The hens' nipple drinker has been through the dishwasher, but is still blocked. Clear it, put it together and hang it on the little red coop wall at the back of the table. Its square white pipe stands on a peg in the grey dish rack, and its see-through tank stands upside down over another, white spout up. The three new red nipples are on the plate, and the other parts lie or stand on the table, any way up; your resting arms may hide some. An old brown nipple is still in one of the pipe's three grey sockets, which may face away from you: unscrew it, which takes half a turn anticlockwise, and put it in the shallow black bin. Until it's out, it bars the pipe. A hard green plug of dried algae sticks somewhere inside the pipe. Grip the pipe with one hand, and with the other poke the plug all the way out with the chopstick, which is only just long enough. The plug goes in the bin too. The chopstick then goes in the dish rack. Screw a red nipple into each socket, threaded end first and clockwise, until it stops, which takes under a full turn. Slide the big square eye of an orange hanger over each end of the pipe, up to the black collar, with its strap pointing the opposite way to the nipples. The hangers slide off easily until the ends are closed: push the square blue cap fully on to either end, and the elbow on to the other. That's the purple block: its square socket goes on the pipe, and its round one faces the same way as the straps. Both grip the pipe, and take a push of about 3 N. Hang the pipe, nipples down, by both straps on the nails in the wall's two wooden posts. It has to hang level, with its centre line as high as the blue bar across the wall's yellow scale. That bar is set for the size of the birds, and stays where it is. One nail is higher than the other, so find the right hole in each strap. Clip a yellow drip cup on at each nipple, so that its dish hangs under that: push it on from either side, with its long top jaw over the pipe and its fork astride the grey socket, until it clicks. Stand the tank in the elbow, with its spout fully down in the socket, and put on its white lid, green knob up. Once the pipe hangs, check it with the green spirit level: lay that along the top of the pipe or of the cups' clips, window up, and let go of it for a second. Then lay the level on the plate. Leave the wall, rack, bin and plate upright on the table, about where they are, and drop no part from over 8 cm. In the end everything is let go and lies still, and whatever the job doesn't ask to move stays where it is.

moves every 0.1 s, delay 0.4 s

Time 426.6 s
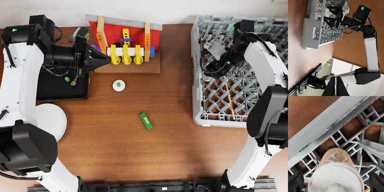C569 R569679348479595521565497576072 L474629325595531509529407522003

R500499500500500500482
R500499500500500500488
R500499500500500500488
R500499500500500500487
R500489500 L500501500500500500540
R500480500 L501501500500500499540
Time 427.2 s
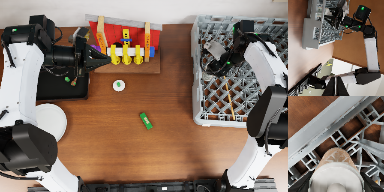C569 R569679348479595521565497576050 L474629325595531509529407522003

R500466502 L501501500500500499540
R501454508505500500490 L501501499499500499531
R500448510506500500490 L501501499499500499519
R500446508505500500490 L501501499499500499505
R496448506508499500490
R492454506511498501490
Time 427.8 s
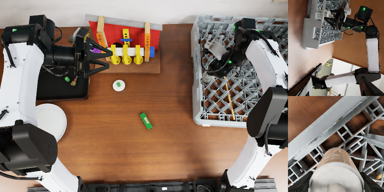C569 R569674345479596517565501576050 L474629325595531509529407522068

R482464498514496502490
R475460494519495504490
R466458487524493506490
R461460482526492507490
R459466479525492508490
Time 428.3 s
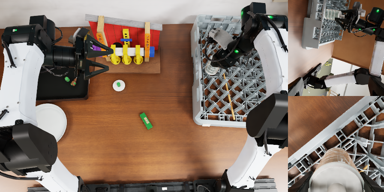C569 R567662347479595521564497577050 L474629325595531509528407524072

R458471477524492508490
R459473478523492508490
R460473478523491508490
R461473478523491508490
R462473478523492508490
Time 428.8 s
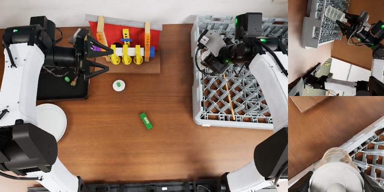C569 R553653343471582550557473578050 L474629325595531509528407524072

R462474478523492508490
R462475478523492507490
R464476478522493507490
R467477479522494506490
R469477481523494506490
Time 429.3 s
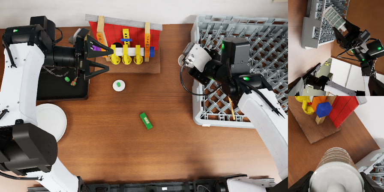C569 R536647336458559569551452572050 L474629325595531509528407524072

R470478482523495505490
R470479482523495505490
R471479482523496505490
R471480483523496504490
R471484484523496503490
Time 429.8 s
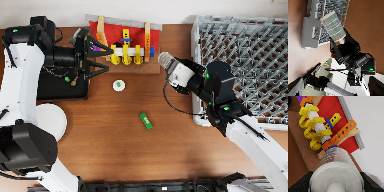C569 R519642329443530577547435560050 L474629325595531509528407524072

R473491487520497501490 L502500499
R477495490517498500490 L503500499
R483494493515500500490 L504499498500501501500
R488493495513500500490 L508498498
R491493496511501500490 L511499499
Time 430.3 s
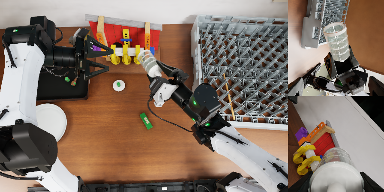C569 R503634321433498574549424542050 L474629325595531509528407523072

R492493497510501500490 L513500498
R496494498508501500490 L513499496
R500495500505502499490 L512497495
R502494500504502500490 L511497496
R502493500504502500490 L511497496
